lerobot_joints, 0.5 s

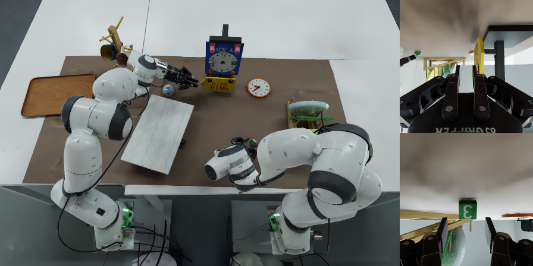R joints 3 1 54 -153 -64 110 -26, 330 -242 33, 60 -61 -51, 71 70 1, 48. L joints -32 32 11 -96 -79 112 -58, 629 38 113, -5 -88 -47, 100 -6 1, 24. Camera -168 -4 1145, 44 1 -90, 2 -100 0
{"right_j1.pos": 3.2, "right_j2.pos": 1.2, "right_j3.pos": 54.4, "right_j4.pos": -152.6, "right_j5.pos": -64.2, "right_j6.pos": 110.1, "right_j7.pos": -26.0, "right_grip.pos": 55, "left_j1.pos": -31.9, "left_j2.pos": 31.6, "left_j3.pos": 11.1, "left_j4.pos": -96.1, "left_j5.pos": -79.0, "left_j6.pos": 112.3, "left_j7.pos": -58.0, "left_grip.pos": 27}

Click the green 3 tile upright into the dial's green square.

{"right_j1.pos": 1.6, "right_j2.pos": 3.8, "right_j3.pos": 52.3, "right_j4.pos": -152.7, "right_j5.pos": -68.3, "right_j6.pos": 111.9, "right_j7.pos": -25.0, "right_grip.pos": 54, "left_j1.pos": -31.9, "left_j2.pos": 31.6, "left_j3.pos": 11.1, "left_j4.pos": -96.1, "left_j5.pos": -79.0, "left_j6.pos": 112.3, "left_j7.pos": -58.0, "left_grip.pos": 27}
